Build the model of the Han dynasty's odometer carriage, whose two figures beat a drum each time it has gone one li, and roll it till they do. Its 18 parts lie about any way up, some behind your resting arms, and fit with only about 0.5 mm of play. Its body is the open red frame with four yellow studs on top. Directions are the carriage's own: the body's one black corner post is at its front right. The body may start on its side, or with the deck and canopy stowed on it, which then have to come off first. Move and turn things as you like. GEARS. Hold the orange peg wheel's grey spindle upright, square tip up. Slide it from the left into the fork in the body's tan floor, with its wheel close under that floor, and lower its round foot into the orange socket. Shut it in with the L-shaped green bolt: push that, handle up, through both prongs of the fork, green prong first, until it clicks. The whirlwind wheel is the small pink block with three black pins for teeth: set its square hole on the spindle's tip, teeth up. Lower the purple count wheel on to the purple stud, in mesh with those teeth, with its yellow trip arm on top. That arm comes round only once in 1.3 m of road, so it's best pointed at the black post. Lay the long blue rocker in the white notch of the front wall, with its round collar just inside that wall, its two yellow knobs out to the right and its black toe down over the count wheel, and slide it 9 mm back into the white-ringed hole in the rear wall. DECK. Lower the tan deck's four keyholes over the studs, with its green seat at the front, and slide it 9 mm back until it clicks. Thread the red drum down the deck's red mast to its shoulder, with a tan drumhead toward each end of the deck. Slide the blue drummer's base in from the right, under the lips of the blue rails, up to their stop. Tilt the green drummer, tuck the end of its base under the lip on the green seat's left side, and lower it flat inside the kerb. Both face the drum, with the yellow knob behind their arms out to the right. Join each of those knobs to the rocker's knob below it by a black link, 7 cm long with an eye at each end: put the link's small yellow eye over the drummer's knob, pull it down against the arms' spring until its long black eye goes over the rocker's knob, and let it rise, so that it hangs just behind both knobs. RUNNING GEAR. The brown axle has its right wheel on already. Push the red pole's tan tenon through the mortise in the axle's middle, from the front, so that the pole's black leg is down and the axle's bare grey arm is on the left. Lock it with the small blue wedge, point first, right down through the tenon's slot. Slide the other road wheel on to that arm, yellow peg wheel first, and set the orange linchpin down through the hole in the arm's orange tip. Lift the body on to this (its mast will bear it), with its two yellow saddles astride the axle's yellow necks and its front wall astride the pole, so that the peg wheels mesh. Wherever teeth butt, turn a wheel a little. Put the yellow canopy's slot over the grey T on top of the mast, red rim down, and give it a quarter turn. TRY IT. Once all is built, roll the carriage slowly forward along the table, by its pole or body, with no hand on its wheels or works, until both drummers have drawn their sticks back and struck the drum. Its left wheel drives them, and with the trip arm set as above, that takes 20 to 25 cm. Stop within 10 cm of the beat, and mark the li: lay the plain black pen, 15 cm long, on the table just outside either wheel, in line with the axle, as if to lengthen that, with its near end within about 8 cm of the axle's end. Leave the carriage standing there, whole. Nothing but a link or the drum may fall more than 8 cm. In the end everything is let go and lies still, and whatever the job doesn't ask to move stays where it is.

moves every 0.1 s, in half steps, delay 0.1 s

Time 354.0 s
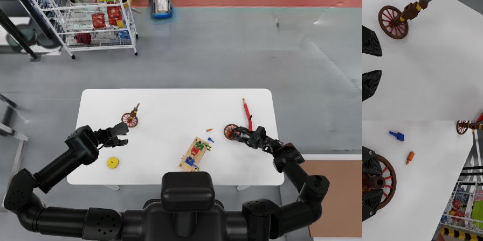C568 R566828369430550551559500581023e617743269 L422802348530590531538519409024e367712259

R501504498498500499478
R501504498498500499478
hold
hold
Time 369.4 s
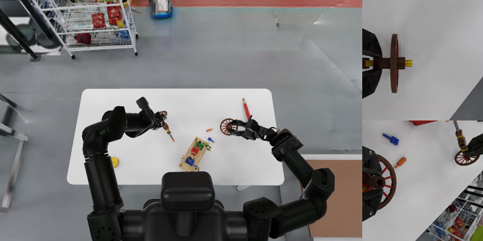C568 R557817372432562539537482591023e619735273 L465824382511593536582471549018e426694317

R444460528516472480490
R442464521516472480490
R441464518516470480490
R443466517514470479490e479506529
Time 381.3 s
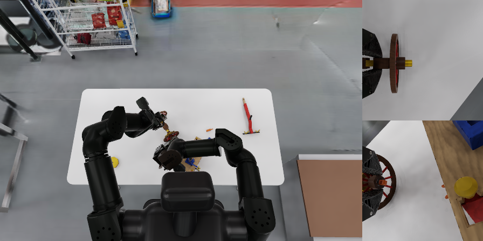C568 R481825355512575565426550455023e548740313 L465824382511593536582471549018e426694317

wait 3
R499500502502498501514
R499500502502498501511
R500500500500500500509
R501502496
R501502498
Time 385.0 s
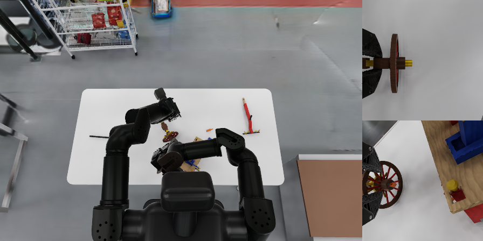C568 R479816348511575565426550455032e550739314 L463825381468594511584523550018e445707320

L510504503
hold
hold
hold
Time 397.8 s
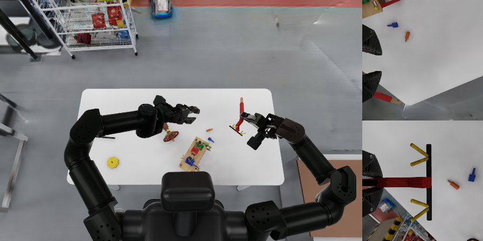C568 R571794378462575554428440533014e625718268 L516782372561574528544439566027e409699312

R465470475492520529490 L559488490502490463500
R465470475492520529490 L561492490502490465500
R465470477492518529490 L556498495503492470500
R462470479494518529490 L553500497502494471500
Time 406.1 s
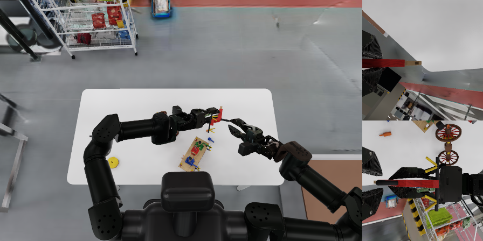C568 R550770358443551564506424565021e630706247 L542784376581545537512425566014e418719316

R496492491505484489500 L448482487
R494494498506484487510 L448484487
R487498496506480485510 L440482483
R482496497508482488508 L434480489
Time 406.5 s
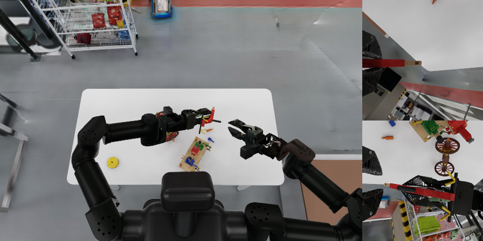C568 R549769356439554558490422562026e630706247 L530780373581545537512425565014e407715311

R480498498506482487500 L437480488
R477500500506480487500 L435480488
R477498502508480488500 L434484489
R477502502506480487500 L434484489
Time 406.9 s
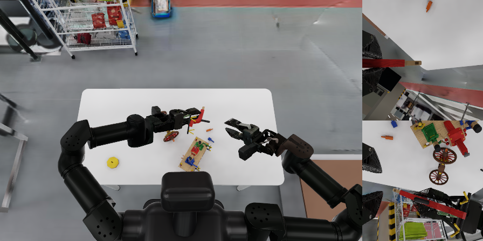C568 R545769355437558552474421556031e629708251 L517775371581546538512425565014e396712305

R472502502506478485500 L432482489
R474502505506480487500 L436482492e453502455
R471502506508480488500 L435484494e456504452
R469504506508480488500 L433482493
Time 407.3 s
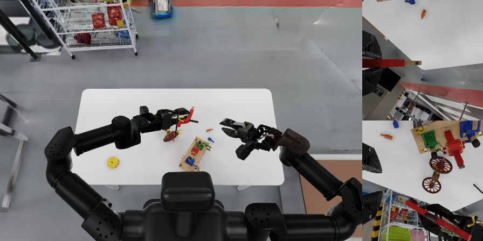C568 R539770355436563544457423547031e628711258 L502771369581546537512425565014e385711295

R470504504506480487500 L435484494
R469506506506480487500 L435482494
R469506508506480487500 L431484493
R467506507506480487500 L432484497
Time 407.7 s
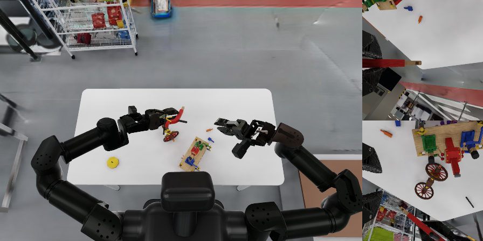C568 R533771355436567538445426538031e627714264 L490768368581546537512425565014e379710287

R467506507508480488500 L432486499
R465508507508480486500 L430484497
R467508507506480487500 L432486499
R464508508506480487500e476528547 L432486499
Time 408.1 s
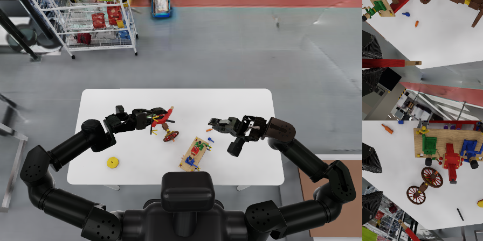C568 R527773356438571532433430526031e623718273 L476765367581546537512425565014e374710278

R466510511506480485500e472528548 L430486499
R463510506505480489500 L429486500
R464512508505480489500 L431486501
R464514510506480485500 L429486502
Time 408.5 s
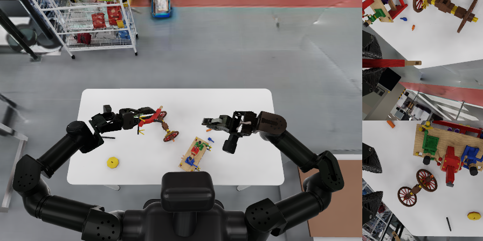C568 R520774357440576526424436513031e618722282 L462762366581546537512425565014e371710271

R463516506506480487500 L432486503
R457518506506476485500 L432486505
R451524511507474481500 L427486506
R462516508505482489500 L450492508
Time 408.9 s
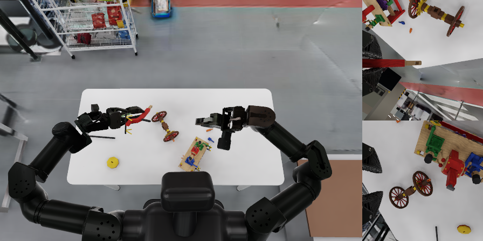C568 R512778359445581520417445497031e610724293 L449760365581546537513425566014e369710267

R464520508506482487500 L475502514
R455528512507474481500 L492508514
R435534508507468481500 L495508511e502510507
R440538514508470479500e411510558 L499506504e500510500
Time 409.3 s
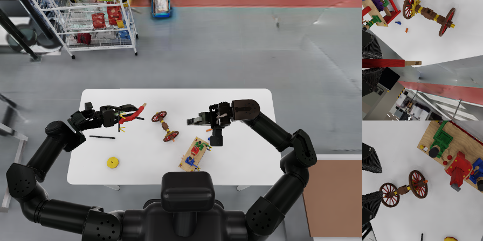C568 R503782360451586516413454480031e599724303 L443760368581546537512425565014e369711267

R442544514508472479500e408510551
R438544513507474483500
R458534509505482489500
R462538508503484488500
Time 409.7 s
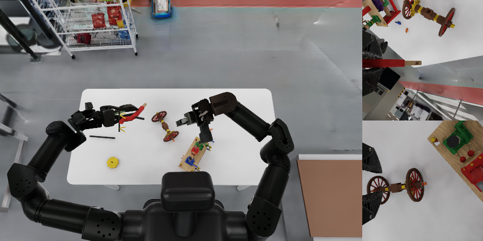C568 R492790363460591512414467461031e581725313 L444760368581546537512425565014e370712268

R459550511504484487500
R452554507504482487500
R463552506502490492500
R473544507
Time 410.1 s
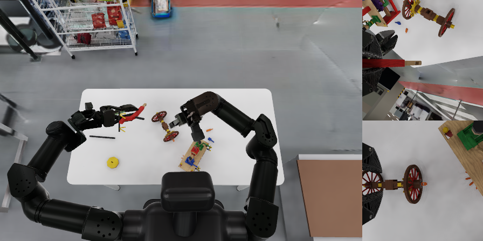C568 R483799365466593511416475451031e568725317 L443760368581546537512425565014e370712268

R480540505
R483536501
R490526499
R494522498
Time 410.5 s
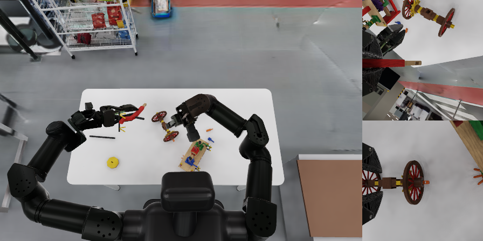C568 R479805366466594511417476451031e562727318 L443760368581546537512425565014e370712268

R494522500
R492522500
R494520498
R494518498
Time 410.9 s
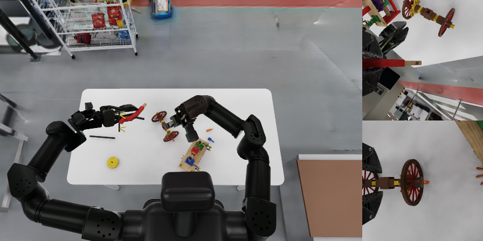C568 R478808367467594511416476451031e560728318 L443760368581546537512425565014e370712268

R494518498
R494518498
R499512498
R501508498
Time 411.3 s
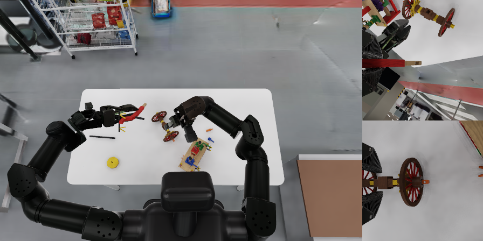C568 R477810367467594511416476451031e559729318 L443760368581546537512425565014e370712268

R501506498
R501506498
R499506498
R499506498
R499504498
hold
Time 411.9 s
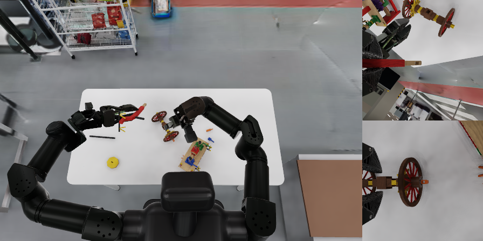C568 R477811367467594511416476451031e559729317 L443760368581546537512425565014e370712268

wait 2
R496512501500498500500
R491524502
R490536499
R487538501
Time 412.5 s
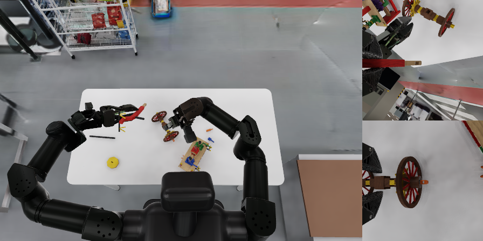C568 R476815367466594511417476450031e556730317 L443760368581546537512425565014e370712268

R492526500
R494520500
R493522502
R492522500
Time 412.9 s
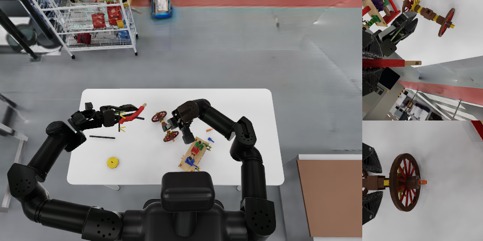C568 R474821367467594510417476450031e553731317 L443760368581546537512425565014e370712268

R496512501
R498510501
R498512501
R494514500
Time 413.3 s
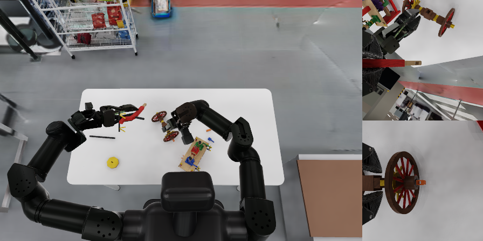C568 R473823367467594510417476450031e551732317 L443760368581546537512425565014e370712268

R496512501
R496510501
R498510501
R498506499500500500469
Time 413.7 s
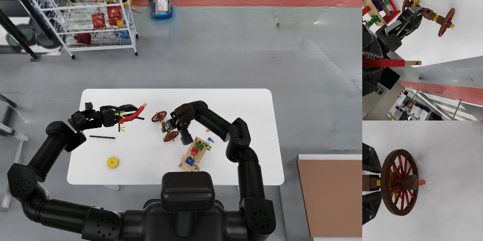C568 R472825368467594510417476450031e549733316 L443760368581546537512425565014e370712268

R500502500500500500469
R500500500500500500478
R500500500500500500484
R500500500500500500483
